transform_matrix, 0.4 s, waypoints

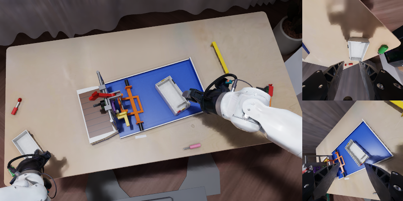R 431 -165 160, 47 43 -77, -27 -76 -59, 66. L 330 420 90, 60 29 -75, -54 84 -10, 37. Camera 172 15 999, 31 -4 -95, -14 -99 0
right matrix: 0.840 -0.274 0.468 0.431 -0.487 -0.763 0.426 -0.165 0.240 -0.586 -0.774 0.160; gripper: 0.066
left matrix: -0.597 -0.538 0.596 0.330 -0.464 0.837 0.290 0.420 -0.655 -0.103 -0.749 0.090; gripper: 0.037

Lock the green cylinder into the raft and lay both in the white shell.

right matrix: 0.894 -0.355 0.273 0.435 -0.426 -0.863 0.271 -0.301 0.140 -0.359 -0.923 0.127
left matrix: -0.528 -0.538 0.657 0.252 -0.334 0.843 0.422 0.499 -0.781 0.003 -0.625 0.036; gripper: 0.038
